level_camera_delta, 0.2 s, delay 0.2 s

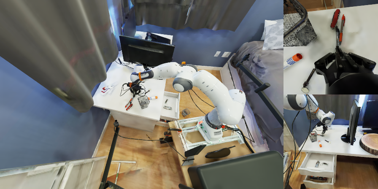R -81 1031 663, -16 91 -39, -93 -1 36, 10. Camera 1046, 0 84 55, 100 0 0

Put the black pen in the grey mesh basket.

R503485499501500499490
